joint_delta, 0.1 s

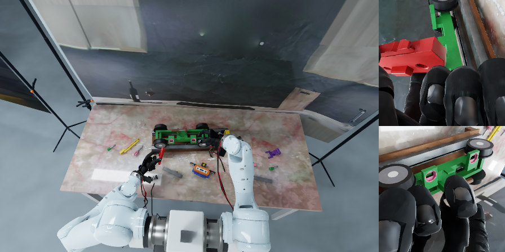R joints -74 -78 84 -112 -45 25 70, 451 -54 281, -16 92 -36, -82 8 56, 62, tips -51 -103 199, -24 -180 198, -7 -127 125, 12 -123 117, 18 -112 91. L joints 104 -39 -60 -98 -26 -24 16, 395 169 169, 37 -86 34, 87 19 -46, 45, tips -19 118 214, 2 164 205, 4 121 123, 13 120 110, 29 119 94. Camera -91 -23 1274, 54 3 -84, 5 -100 0

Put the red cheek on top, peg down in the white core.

R504508498503516506492502t501500500i501501500 L475401528485476514509455t500500500l500500500
